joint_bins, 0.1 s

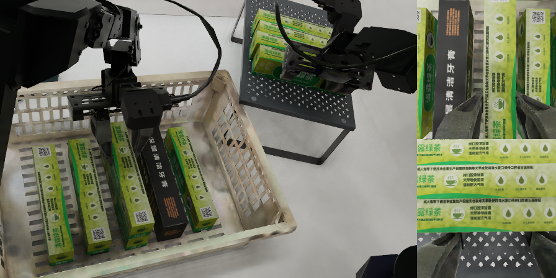R joints 17 1 37 -34 32 60, 387 -227 159, 49 -14 -86, -27 -96 0, 69. L joints -25 26 14 -15 72 152, 282 100 86, -44 -6 -90, -17 99 1, 31. Camera -118 201 713, 54 -31 -78, -18 -95 26

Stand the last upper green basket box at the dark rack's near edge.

128 128 128 128 128 128 255 128 128 127 128 129 127 0
